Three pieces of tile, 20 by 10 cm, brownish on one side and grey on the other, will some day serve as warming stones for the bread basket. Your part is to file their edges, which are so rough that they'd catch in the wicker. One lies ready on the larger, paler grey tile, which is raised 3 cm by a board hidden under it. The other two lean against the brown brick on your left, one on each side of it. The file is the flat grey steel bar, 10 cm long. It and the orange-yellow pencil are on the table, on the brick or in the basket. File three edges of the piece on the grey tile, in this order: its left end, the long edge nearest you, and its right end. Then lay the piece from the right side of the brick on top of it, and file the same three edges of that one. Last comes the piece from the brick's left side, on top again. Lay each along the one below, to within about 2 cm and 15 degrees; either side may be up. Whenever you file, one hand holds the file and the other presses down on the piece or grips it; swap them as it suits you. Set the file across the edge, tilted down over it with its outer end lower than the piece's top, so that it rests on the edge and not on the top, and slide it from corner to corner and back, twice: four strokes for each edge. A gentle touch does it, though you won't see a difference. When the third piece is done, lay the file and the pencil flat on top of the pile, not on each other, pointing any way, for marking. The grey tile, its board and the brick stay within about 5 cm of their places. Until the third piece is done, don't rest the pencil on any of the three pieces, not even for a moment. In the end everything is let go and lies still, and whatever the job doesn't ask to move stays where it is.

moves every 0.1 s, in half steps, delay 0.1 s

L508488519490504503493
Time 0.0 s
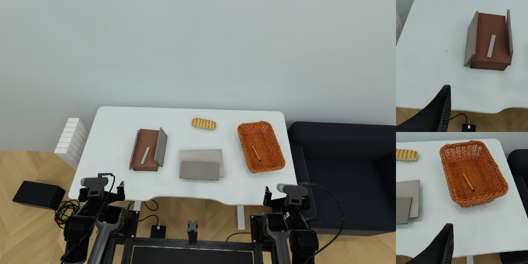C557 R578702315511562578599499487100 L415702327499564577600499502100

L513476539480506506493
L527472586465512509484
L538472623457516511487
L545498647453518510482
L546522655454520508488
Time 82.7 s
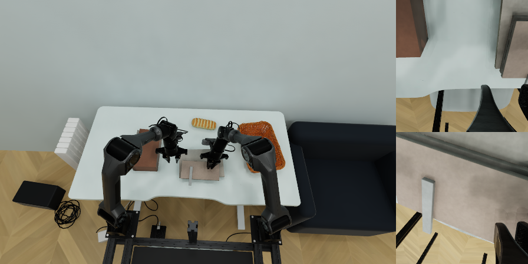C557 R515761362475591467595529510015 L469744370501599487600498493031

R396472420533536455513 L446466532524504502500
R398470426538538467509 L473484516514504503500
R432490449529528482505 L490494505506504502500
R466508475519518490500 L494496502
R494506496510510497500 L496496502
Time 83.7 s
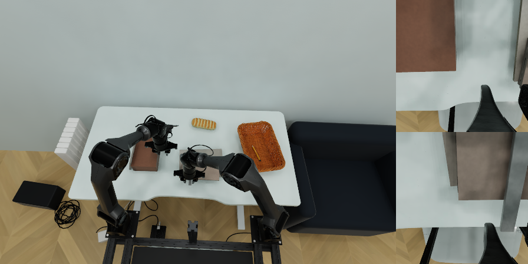C557 R491762346496599491599503490031 L460739375500600500600500491031

R514494497
R508492497
R504492498
R502492498
R502494500
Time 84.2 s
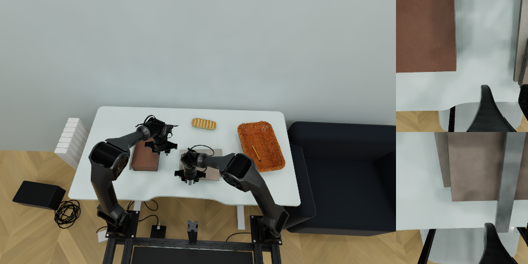C557 R492762346497600491599502490031 L460739375500600500600500491031

hold
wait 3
R498522496
R495544492
R496554494500500500496
R494558494
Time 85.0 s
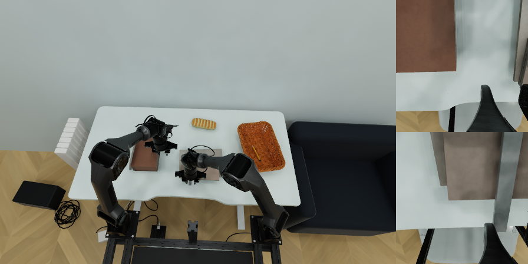C557 R493764345498600490599501490030 L460739375500600500600500491031

R494540496
R494524498
R494516498500500502494
R494514498500500502494
R496512498500500500489
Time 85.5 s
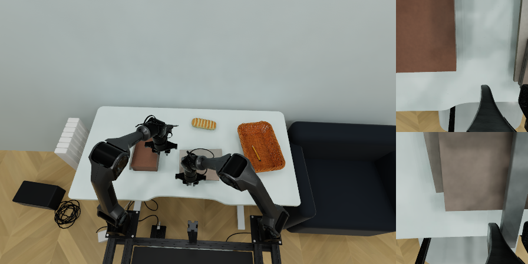C557 R493768345499600490600500490024 L460739375500600500600500491031

R496510498500500500489
R498506498500502500491
R498502500500502500493
R498502500500502500495
R498502500500500500495
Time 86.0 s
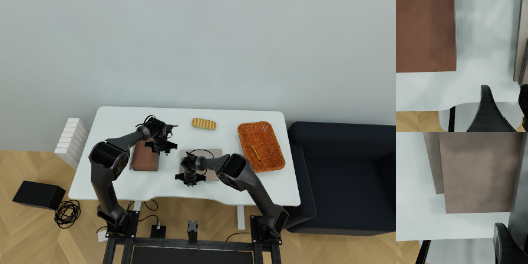C557 R493770345499600491599500490013 L460739375500600500600500491031

R502472506500498502504
R505442512
R538442521502470504500
R569450533502444506500
R603472538505418508500 L526520502500500500494
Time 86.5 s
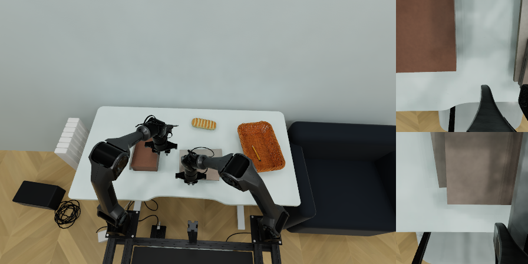C557 R495765346498600491600502498013 L460739375500600500600500491031

R621488537505406508500 L553540506500500500494
R623494529507398510500 L592572503500500500489
R618494525507394512500 L620596501500500500489
R616492515509394511500 L622604493500500498489
R615492507509394511500 L613604485500498498491
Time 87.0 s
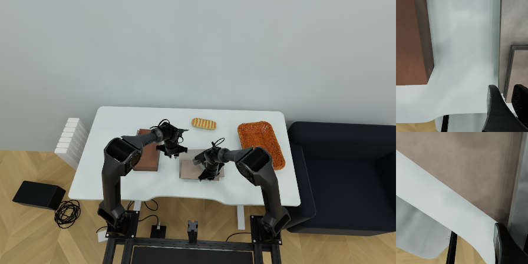C557 R521765351500599489579507561013 L474750375499600500599501489016

R612492495511394509500 L573590490502498498493
R610494490511394509500 L540578495502496500495
R585500485509414509500 L516558503502496500495
R563504487507432508500 L508544505
R532512496506462506500 L506526504
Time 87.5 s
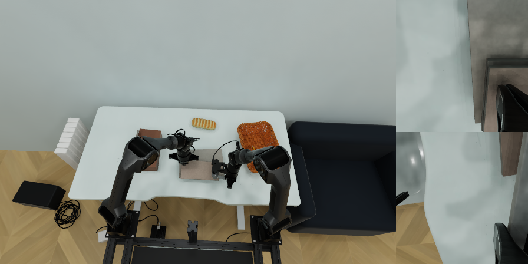C557 R543766349499600491521509597013 L484766373500600500600501490000

R512518501504482506500 L506516502
R502512506504494504500 L506510502
R504508502 L506510502500498500504
R506502500 L506510502
R506498498 L506510502
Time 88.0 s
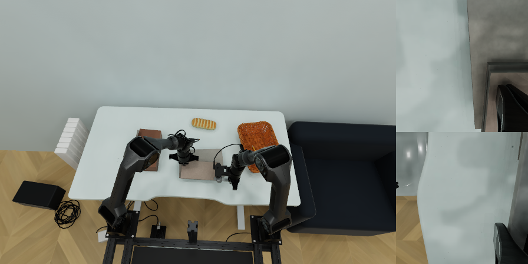C557 R545769350498600494508506599013 L484767373500600501600500490000

R506498498 L504508502
R504498498 L504508502
R504498500 L504508502
L504508502
L504508502
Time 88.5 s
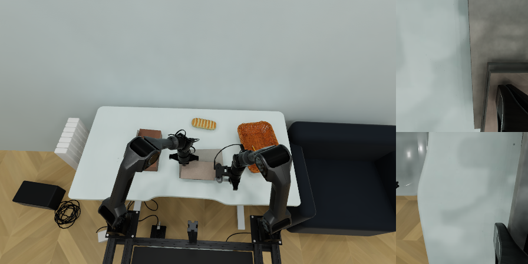C557 R546769349497600494509507599013 L484767373499600500600501491000

L504506502
L504508502
L504508502
L504508502
L504508502
L504508502
R500508500 L504508502
R502520498 L504508502
R502526500 L504508502
R502532502 L504508502
R503522512500498498500 L504508502
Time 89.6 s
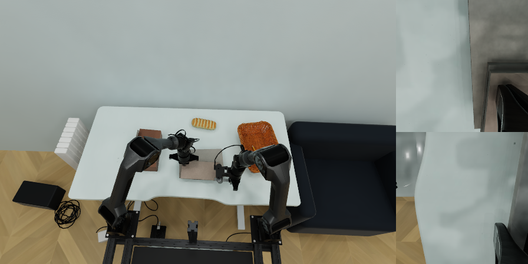C557 R546771349497600494509506599013 L484767373499600500600501491000

R502514522 L504506502
R504508546500500496500 L504508502
R505506566 L504508502
R508504584 L504508502
R510504583498500494500 L504506502
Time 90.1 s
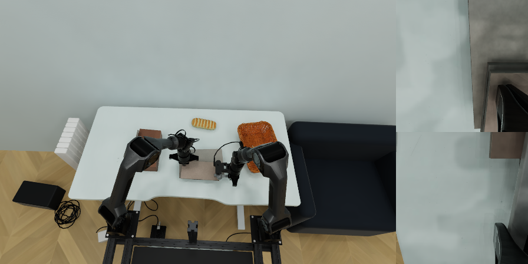C557 R546773358497600496508504600013 L484767373499600500600501491000

R512504577495500492500 L504508502
R512504571495500492500 L504508502
R510502551495500492500 L504508502
R507502536497500492500 L504508502
R502502506497498492500 L504508502
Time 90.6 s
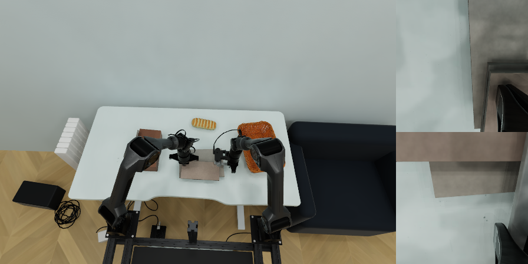C557 R547772373500600496508504600013 L484767373499600500600501491000

R499502484498498494500 L504508502
R495504456498498494500 L504506502
R493504434498498496500 L504506502
R490506419498496496500 L504508502
R489504415500496496500 L504508502
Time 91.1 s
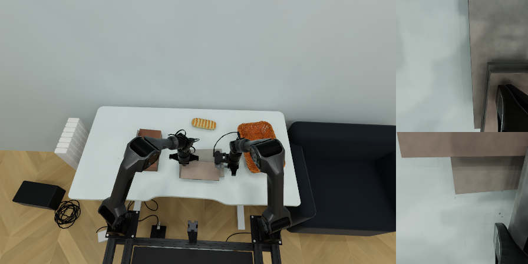C557 R548772366503600494510506599013 L484767373499600500600501491000

R490504419500496494500 L504508502
R490504423500498494500 L504508502
R492504442 L504508502
R495504458500498494500 L504508502
R499504488 L504508502
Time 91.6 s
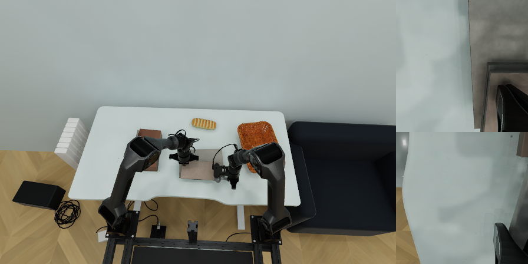C557 R547773351506600493510506599013 L484767373499600500600501491000

R503504510500498494500 L504508502
R505504538 L504506502
R507502560 L504508502
R510502577500500494500 L504508502
R513502585497498492500 L504508502
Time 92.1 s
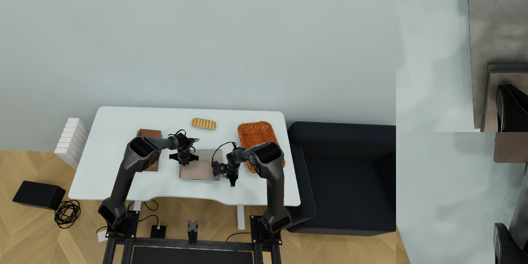C557 R546773357508600495510504599013 L484767373499600500600501491000

R512502581497498492500 L504506502
R514502575495496492500 L504508502
R510502555495496492500 L504508502
R509502537495496492500 L504506502
R503502508497496492500 L504508502
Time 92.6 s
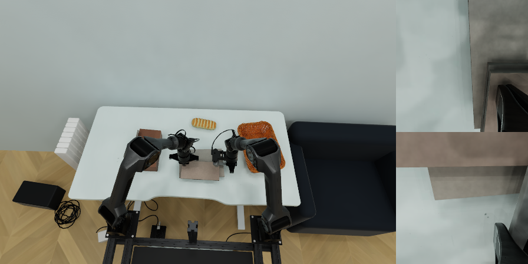C557 R548772373511599495510504599013 L484767373499600500600501491000

R499500486497496492500 L504508502
R497502458498496494500 L504506502
R495504434498498494500 L504506502
R492506418498496494500 L504508502
R489506413500498494500 L504508502
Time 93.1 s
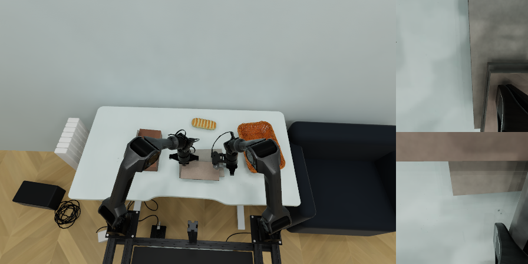C557 R548772367514599493509506599013 L484767373499600500600501491000

R490504417 L504508502
R492504420502498494500 L504508502
R493504440500498494500 L504506502
R495504458 L504508502
R498484478 L504508502
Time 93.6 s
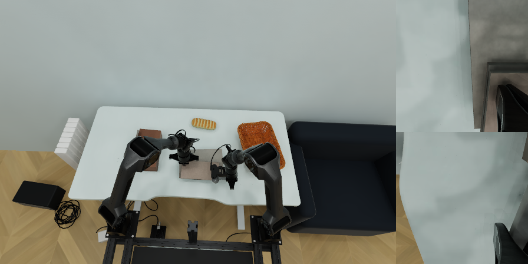C557 R547773351517598493510506599013 L484767373499600500600501491000

R501464488 L504506502
R500468496 L504508502
R500480496 L504508502
R501494492 L504508502
R500498494 L504508502
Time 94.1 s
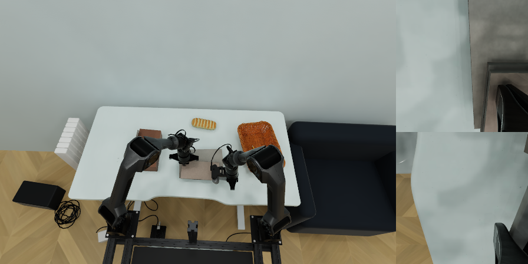C557 R547768350517598494509504599013 L484767373499600500600501491000

R500498494 L504508502
R500498494 L504508502
R500498496 L504508502
L504508502
L504508502
L504508502
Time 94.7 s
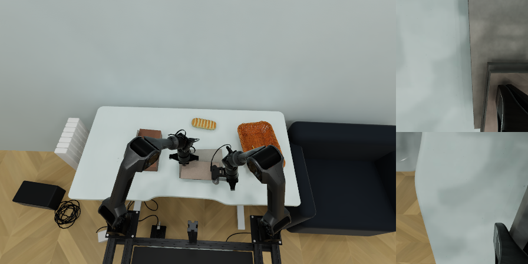C557 R547768349518598493508506599013 L484767373499600500600501491000

L504508502
L504508502
L504508502
R508494499502522500500 L506488502
R516486499504542500500 L506470504502502496500
R526476496506576502500 L501456508503504488514
R538472493506600502500 L493444513505506482506
R539470491506612502500 L473444540519512466506
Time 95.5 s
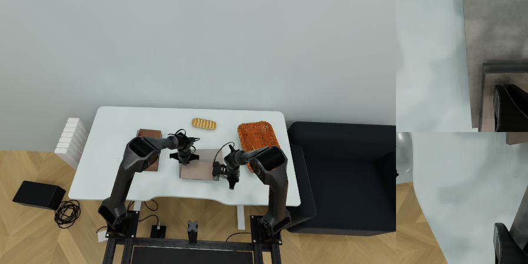C557 R549765349516598492532503595013 L485765374502600502599498490006

R539468489504618502500 L451452566533514453500
R535470487504618504500 L414456587551512462512
R533470487504618504500 L389454599564506475508
R525476488502598502500 L364452589564498497510
R519482490500580502500 L347452576561492515507
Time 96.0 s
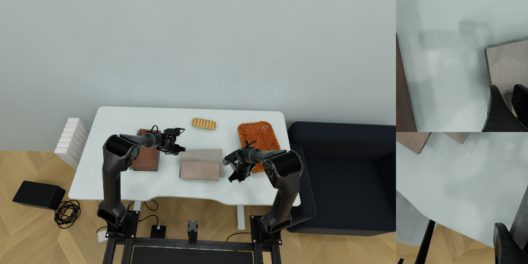C557 R555758346506599487590501544013 L471758389526593528596479479019

R512490493500550502500 L335456549550486528508
R508498495500526500500 L330460531545486537506
R504500498498512500500 L330466507534486548508
R504502498498506500500 L327468493526482550505
R504502498 L356474481516484545505
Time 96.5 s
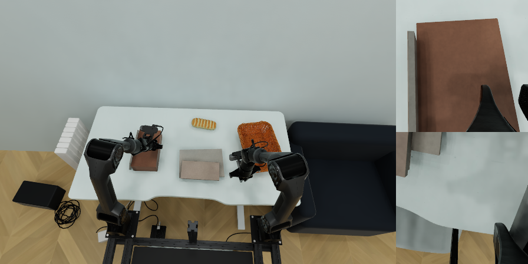C557 R556756344502599487598501519013 L439752398505581558598507483032

R504502500 L384478477509486535500
R504502500 L432484481504492522500
L467488487501496510500
L487490489
L493490490
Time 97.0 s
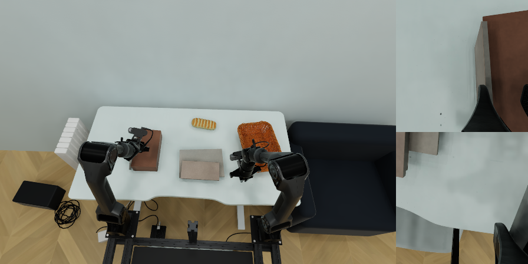C557 R557756344501599486598501518013 L422750396486577562596527488036

L493492490
L493492492
L496494494
L498496496
hold
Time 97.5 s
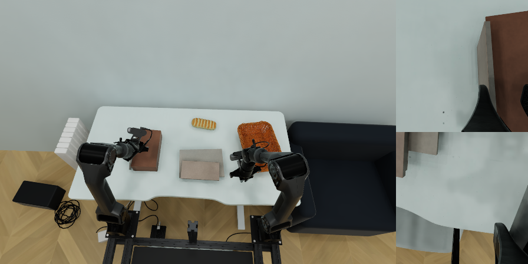C557 R557756344501599486598501517013 L421749396485577563596528489036

hold
hold
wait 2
L494520502496498498500
L489538509494496498500
L485550509492496499494
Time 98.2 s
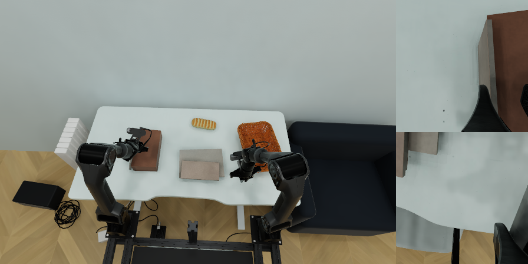C557 R557756344501599486598501517013 L420749395485577561596527490036

L487554513492498501494
L489550513494500500495
L491546511
L495528512
L497512514
